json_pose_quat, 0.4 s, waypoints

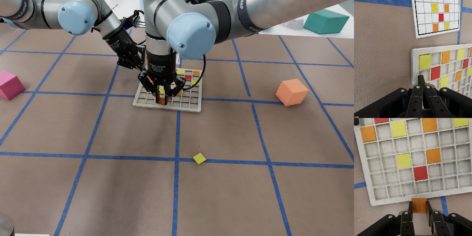R 494 49 45, 1 0 -100, -21 -98 -1, 25. L 670 129 20, -4 -55 -84, -7 -83 55, 0. Camera 14 7 500, 67 -1 -75, 3 -100 3
{"right": {"position": [0.494, 0.049, 0.045], "rotation": [0.002, -0.994, 0.107, -0.003], "gripper": 0.025}, "left": {"position": [0.670, 0.129, 0.020], "rotation": [0.285, 0.958, -0.040, -0.008], "gripper": 0.000}}

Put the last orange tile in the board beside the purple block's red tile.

{"right": {"position": [0.519, 0.063, 0.028], "rotation": [0.002, -0.999, 0.045, -0.002], "gripper": 0.000}, "left": {"position": [0.669, 0.130, 0.017], "rotation": [0.283, 0.958, -0.039, -0.012]}}
